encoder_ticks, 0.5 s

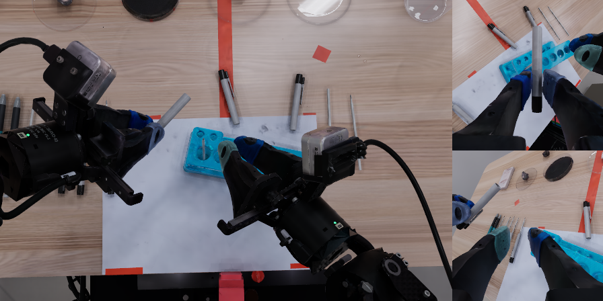R joints -19 28 -35 108 49 -4 -3, 234 -4 162, 73 59 -33, 31 -73 -61, 17. L joints 4 -33 5 110 -63 -20 67, 250 77 184, 30 -70 -65, -62 -66 43, 9. Camera 157 8 698, 13 -1 -99, -3 -100 0
1829,2366,1649,3275,2601,2003,2014,17,2089,1676,2109,3297,1331,1823,2814,9

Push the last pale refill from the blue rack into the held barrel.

1882,2421,1589,3173,2412,2085,2098,17,2090,1675,2107,3299,1331,1823,2813,0
